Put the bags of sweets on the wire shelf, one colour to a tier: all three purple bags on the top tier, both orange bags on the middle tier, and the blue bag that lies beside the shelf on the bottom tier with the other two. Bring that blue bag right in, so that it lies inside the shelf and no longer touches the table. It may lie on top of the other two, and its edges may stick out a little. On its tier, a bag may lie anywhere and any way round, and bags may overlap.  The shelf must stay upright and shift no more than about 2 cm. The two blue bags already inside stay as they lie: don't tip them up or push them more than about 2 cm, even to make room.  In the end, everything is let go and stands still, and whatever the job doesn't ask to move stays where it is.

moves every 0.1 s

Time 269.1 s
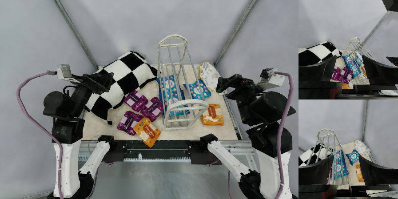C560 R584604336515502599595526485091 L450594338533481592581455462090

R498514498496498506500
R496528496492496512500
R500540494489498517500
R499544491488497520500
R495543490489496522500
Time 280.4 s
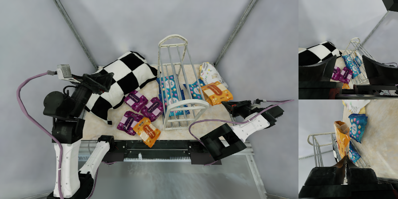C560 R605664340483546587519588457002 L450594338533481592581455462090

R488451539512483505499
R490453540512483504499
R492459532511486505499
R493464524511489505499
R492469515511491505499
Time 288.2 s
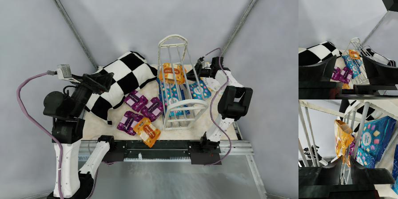C560 R551662388410525535531594512027 L450594338533481592581455462090

R500497500
R500498500
R500498500
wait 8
R510499490499499501500
R521501481498497501500
R531500476498498501500
R538500475497499501500
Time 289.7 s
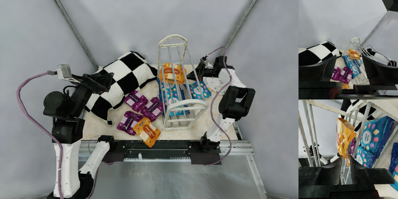C560 R555659386410525535531594515027 L450594338533481592581455462090

R539506478493500501500
R537509480489501501500
R535512485483504498540
R535513487478508496540
R529514491475511493537
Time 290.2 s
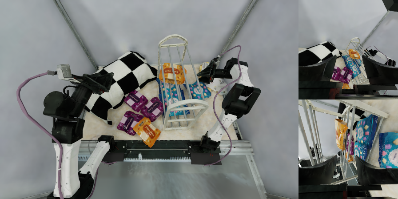C560 R572658384413530539535594506067 L450594338533481592581455462090

R525518495473512491511
R520521497470514491507
R518520500470515490500
R516520501470517490500
R516520502471518489500
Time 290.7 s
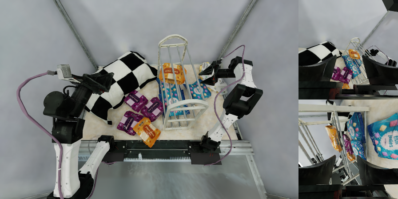C560 R578662384423549541542587476076 L450594338533481592581455462090

R516519502473520489500
R515518503474520489500
R514516502476521488500
R513514501477521488500
R512512501478521487500
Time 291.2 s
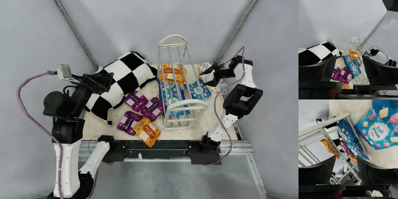C560 R583668386436566540542574447076 L450594338533481592581455462090

R509511501478520487500
R508511500479520487500
R508512500479521487500
R509515497478522487500
R509514497478523487500
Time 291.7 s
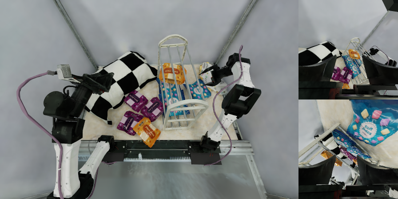C560 R586673388455582536535553423076 L450594338533481592581455462090

R509514496478523487500
R509515495478523487500
R509518493477523487500
R510522492477523487500
R510526492476524487500
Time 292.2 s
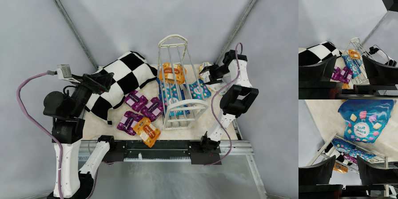C560 R587674389473592529520535408076 L450594338533481592581455462090

R510530491475524487500
R510532491475524487500
R511532489476524487500
R511533490477524486500
R512534490478524486500
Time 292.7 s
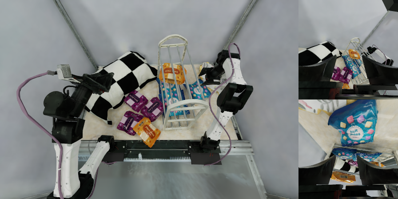C560 R588681390488598516498516401076 L450594338533481592581455462090

R510538492481521487500
R509539492484517488500
R509537491486513489500
R509532490488509491500
R508533487488506493500
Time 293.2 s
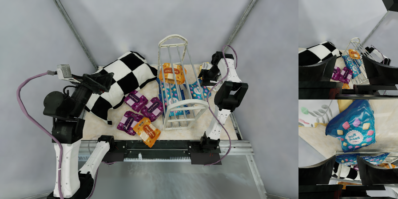C560 R588688392496600509483508402076 L450594338533481592581455462090

R507533484488504494500
R506533483489502495500
R506532483489501495500
R506530483490501495500
R506528484490500495500
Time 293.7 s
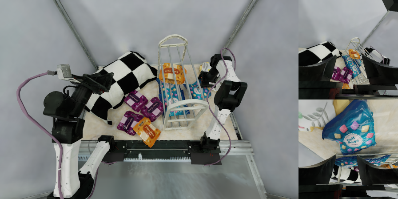C560 R589692391496600506481506402076 L450594338533481592581455462090

R505529483490500495500
R506525484490500495500
R506524483490500495500
R506521484490500495500
R506521483490500495500
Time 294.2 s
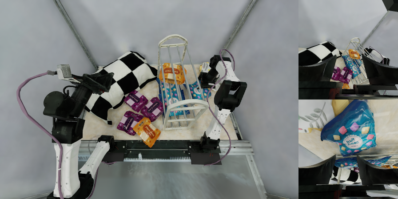C560 R589694391496600506481505402076 L450594338533481592581455462090

R506521483490500495500
R506521483490500495500
R505518485491500495500
R504512489494500496500
R502504493497500498500
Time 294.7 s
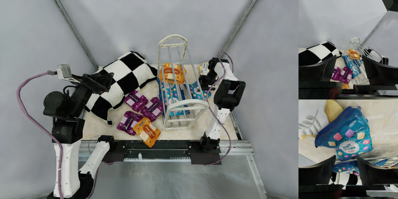C560 R590700388500600499482499402076 L450594338533481592581455462090

R500500495
R499497498
R499497498
R499496499
R499496500
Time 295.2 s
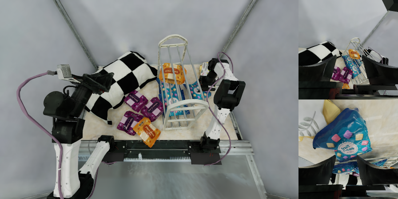C560 R590700387501600498482498402076 L450594338533481592581455462090

R499496500
R499496501
R499497501
R499497501
R499497501
R496503504
R493510506503501500500
R494516506
R496519506
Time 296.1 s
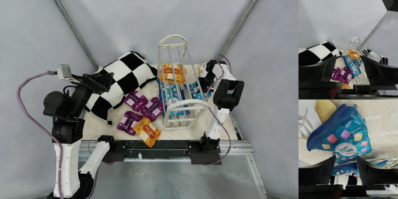C560 R588704386501600496482496402076 L450594338533481592581455462090

R500514508504500500500
R501513509504500500500
R501509503504500500500
R501509496
R501508490
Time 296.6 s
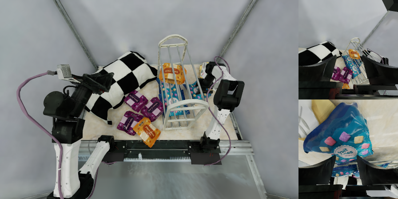C560 R588706385501600499482499402076 L450594338533481592581455462090

R502508486
R503509483
R504509480
R505509478497500499500
R505509476496500499500
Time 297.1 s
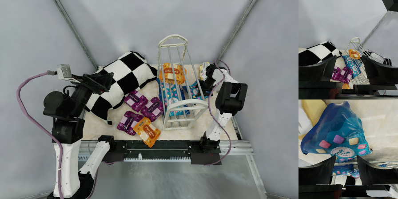C560 R587706380500600503482503402076 L450594338533481592581455462090

R505509475496500499500
R505509473496500499500
R505508472495500499500
R506508472495500499500
R507508472495498499500
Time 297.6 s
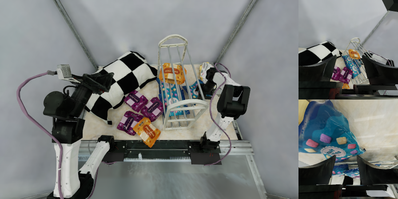C560 R586706373500600502482502402076 L450594338533481592581455462090

R508508472496496499500
R508508479496488499500
R508508487496480499500
R508507495497474499500
R508507498497471498500
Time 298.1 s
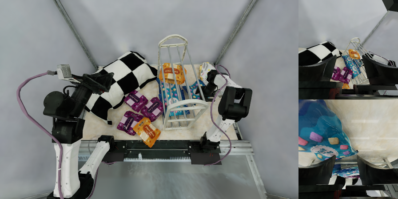C560 R586706367500600500498500400076 L450594338533481592581455462090

R508506503498470498500
R508506505498469498500
R507506505498469499500
R507506505498469499500
R507506505498469499500
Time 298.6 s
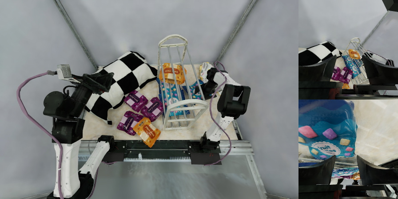C560 R587706368501600500531500405076 L450594338533481592581455462090

R507506506498468499500
R505506506498468499500
R504506507499468499500
R503506505499468499500
R503506504499467499500
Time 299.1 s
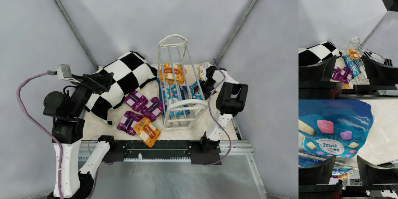C560 R588706370501600500562500421076 L450594338533481592581455462090

R503506504499467499500
R504506504499467499500
R504505505500468499500
R504505506500468498500
R505504506500468498500
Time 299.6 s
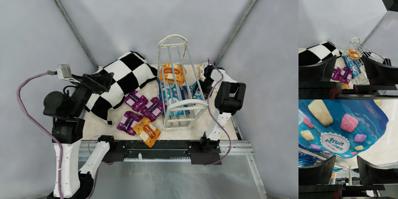C560 R588707369501600500585499448076 L450594338533481592581455462090

R505504507501468499500
R505504507500468499500
R505504507500468499500
R503504508500469499500
R502505507500471499500
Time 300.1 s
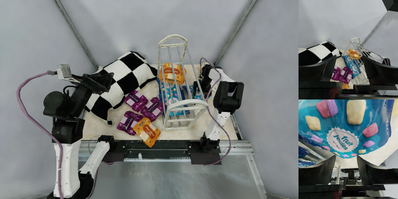C560 R589707369501600500598499480076 L450594338533481592581455462090

R503504505499480499500
R504502503499488499500
R504492502498493499500
R503482500497496500500
R503467507500497500500
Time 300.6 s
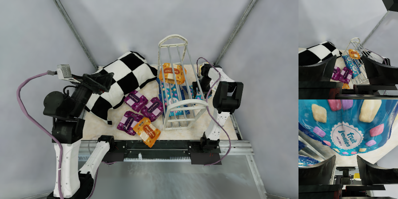C560 R589703368501600498600499491076 L450594338533481592581455462090

R503458512503497499500
R503468511503498499500
R502481506
R502494500
R502497501
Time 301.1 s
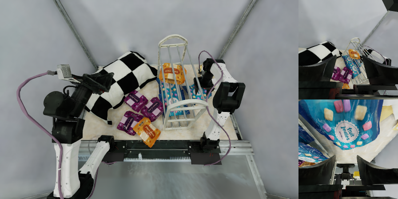C560 R589695370501600499600499492076 L450594338533481592581455462090

R502497504
R502498506
R502498506
R502498506
R501500504
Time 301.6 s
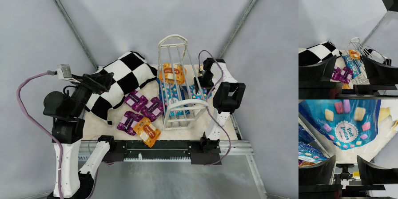C560 R589694371502600501600498493076 L450594338533481592581455462090

R500501503
R500502501
R500502501
R500502501
R500502501
R500502501
R500503500
R500503500
hold
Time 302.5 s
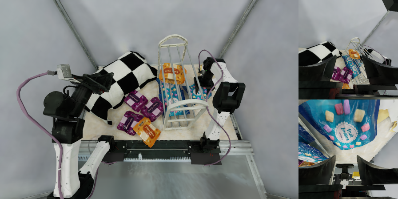C560 R590694372502600501600498493076 L450594338533481592581455462090

hold
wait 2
R494499513505501503460
R489498528511503506460
R488498530512503507460
R484496540515504509469
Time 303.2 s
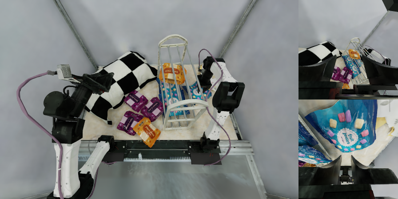C560 R588694376500600507600501493026 L450594338533481592581455462090

R482494545517504510474
R479493552519505511488
R478493554520505512500
R477493555520505512500
R477493556520505513500
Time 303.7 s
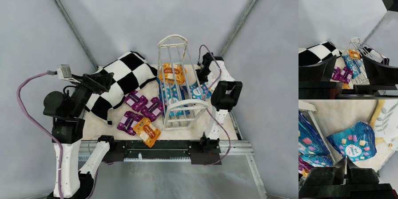C560 R583694392491597524599511490004 L450594338533481592581455462090

R477495556519505512500
R477498555518504511500
R476505550514503510500
R476513546511502508500
R477521537506501507500
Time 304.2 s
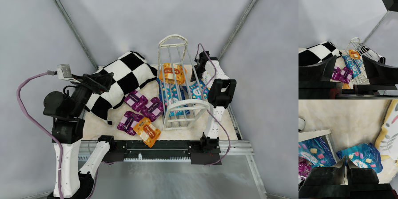C560 R577698406485592536597520489004 L450594338533481592581455462090

R479528528503500505500
R483527520502500505500
R486524515502500504500
R489516513503500504500
R491512511503500504500
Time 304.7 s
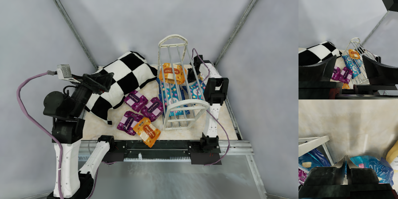C560 R572711411483593533597521489004 L450594338533481592581455462090

R491510508503501504500
R492510506502501504500
R492509503501500504500
R492511500500500504500
R495510492497499504500
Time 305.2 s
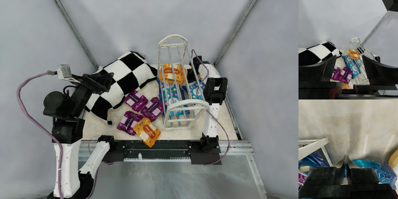C560 R571713412483592534597522490004 L450594338533481592581455462090

R498508486495499504500
R501506480493498504500
R504505474491498504500
R508503468490497504500
R509500465489497504500
